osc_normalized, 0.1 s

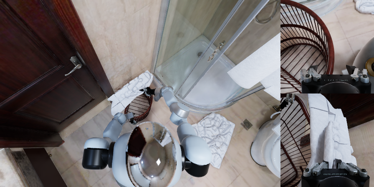R 522 40 510, 22 75 -62, 53 44 73, 17. L 290 69 378, 18 -42 -89, -92 -39 0, 75. Camera 43 35 1954, 30 0 -95, 5 -100 1

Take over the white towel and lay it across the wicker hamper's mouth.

[0.000, 0.000, 0.000, 0.000, 0.000, 0.000, 0.79, 0.000, 0.000, 0.000, 0.000, 0.000, 0.000, -0.46]
